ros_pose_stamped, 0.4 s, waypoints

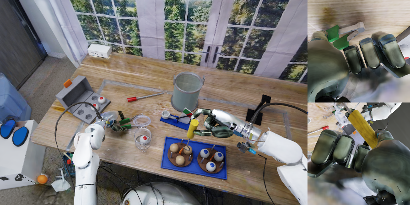R 402 -54 286, -38 87 -33, -92 -39 2, 21, tips -30 -150 240, -31 -186 242, -13 -141 144, 13 -141 142, 25 -150 134. L 512 265 22, 15 -32 -93, 86 50 -3, 41, tips -40 141 239, -38 194 237, -10 148 141, 10 148 135, 28 157 124. Camera 38 19 895, 59 11 -80, 19 -98 0
right_pose: {position: {x: 0.4024, y: -0.0539, z: 0.2862}, orientation: {x: -0.676, y: 0.455, z: 0.489, w: 0.312}}
right_gripper: {position: 0.0213}
right_thumb: {thumb_x: -0.0299, thumb_y: -0.1501, thumb_z: 0.2396}
right_index: {index_x: -0.0310, index_y: -0.1857, index_z: 0.2421}
right_middle: {middle_x: -0.0135, middle_y: -0.1406, middle_z: 0.1441}
right_ring: {ring_x: 0.0127, ring_y: -0.1410, ring_z: 0.1420}
right_little: {little_x: 0.0252, little_y: -0.1496, little_z: 0.1344}
left_pose: {position: {x: 0.5124, y: 0.2652, z: 0.0217}, orientation: {x: 0.488, y: 0.854, z: -0.103, w: 0.148}}
left_gripper: {position: 0.0411}
left_thumb: {thumb_x: -0.0396, thumb_y: 0.1407, thumb_z: 0.2388}
left_index: {index_x: -0.0384, index_y: 0.1940, index_z: 0.2368}
left_middle: {middle_x: -0.0102, middle_y: 0.1483, middle_z: 0.1410}
left_ring: {ring_x: 0.0104, ring_y: 0.1480, ring_z: 0.1347}
left_little: {little_x: 0.0282, little_y: 0.1567, little_z: 0.1238}

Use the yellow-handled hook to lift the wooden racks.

right_pose: {position: {x: 0.4024, y: -0.0539, z: 0.2863}, orientation: {x: -0.676, y: 0.455, z: 0.490, w: 0.311}}
right_gripper: {position: 0.0000}
right_thumb: {thumb_x: -0.0300, thumb_y: -0.1499, thumb_z: 0.2396}
right_index: {index_x: -0.0307, index_y: -0.1848, index_z: 0.2419}
right_ring: {ring_x: 0.0127, ring_y: -0.1409, ring_z: 0.1422}
right_little: {little_x: 0.0252, little_y: -0.1497, little_z: 0.1344}
left_pose: {position: {x: 0.5127, y: 0.2663, z: 0.0214}, orientation: {x: 0.489, y: 0.854, z: -0.103, w: 0.148}}
left_gripper: {position: 0.0723}
left_thumb: {thumb_x: -0.0452, thumb_y: 0.1278, thumb_z: 0.2401}
left_index: {index_x: -0.0443, index_y: 0.2103, index_z: 0.2372}
